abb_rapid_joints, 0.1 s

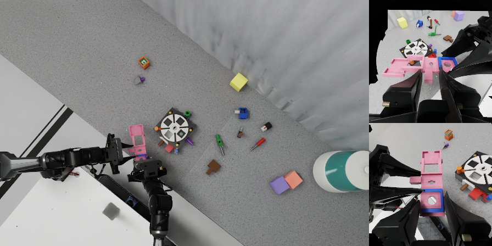R joints 37 76 -65 34 46 -16, 240 -3 170, 31 70 -65, 71 -62 -33, 45. L joints -45 66 -58 6 36 -5, 242 53 182, 61 -51 -61, -69 -72 -9, 33. Camera 274 -165 1503, 13 9 -99, 61 -79 1
T_ROB_R: MoveAbsJ [36.6,76.0,-65.3,34.1,45.5,-15.5], vmax, fine, tool0;
T_ROB_R: g_MoveTo 44.8;
T_ROB_L: MoveAbsJ [-45.0,65.6,-58.3,6.2,36.3,-5.4], vmax, fine, tool0;
T_ROB_L: g_MoveTo 33.2;

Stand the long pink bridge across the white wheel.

T_ROB_R: MoveAbsJ [36.6,76.0,-65.3,34.4,45.7,-15.8], vmax, fine, tool0;
T_ROB_R: g_MoveTo 0.0;
T_ROB_L: MoveAbsJ [-44.8,65.7,-58.0,7.0,35.5,-6.3], vmax, fine, tool0;
T_ROB_L: g_MoveTo 31.9;
